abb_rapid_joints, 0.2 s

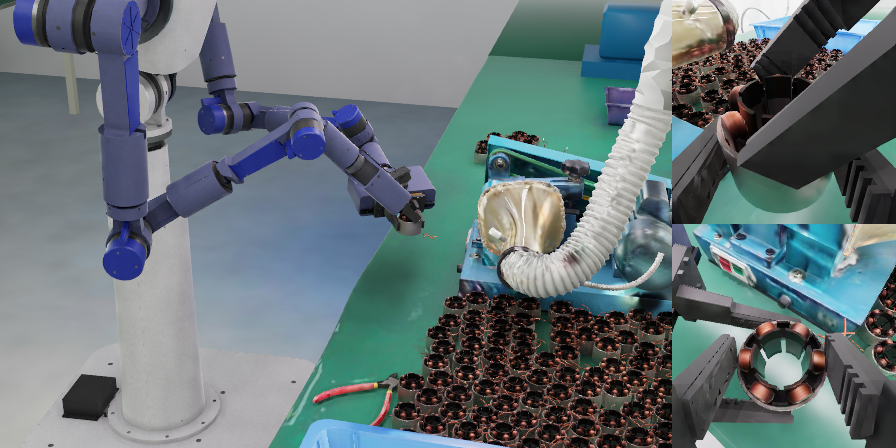R joints -77 95 78 -124 10 79 -21, 516 -126 160, 59 37 -71, 53 -85 0, 40. L joints 56 111 -59 -72 -49 35 59, 517 -118 136, 42 -88 -21, -90 -43 -1, 39. Base. Camera 668 -1733 842, -16 90 -40, 98 17 0
T_ROB_R: MoveAbsJ [-76.9,95.1,78.0,-124.0,10.0,79.3,-20.7], vmax, fine, tool0;
T_ROB_R: g_MoveTo 39.7;
T_ROB_L: MoveAbsJ [56.0,110.8,-58.7,-71.8,-48.7,35.1,58.5], vmax, fine, tool0;
T_ROB_L: g_MoveTo 39.4;
Set_base [0.0,0.0,0.0];

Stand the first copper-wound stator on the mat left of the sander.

T_ROB_R: MoveAbsJ [-76.9,95.1,78.0,-124.1,10.0,79.2,-20.7], vmax, fine, tool0;
T_ROB_R: g_MoveTo 50.1;
T_ROB_L: MoveAbsJ [56.0,110.8,-58.7,-71.6,-48.4,35.1,58.5], vmax, fine, tool0;
T_ROB_L: g_MoveTo 0.0;
Set_base [-0.1,0.0,0.0];
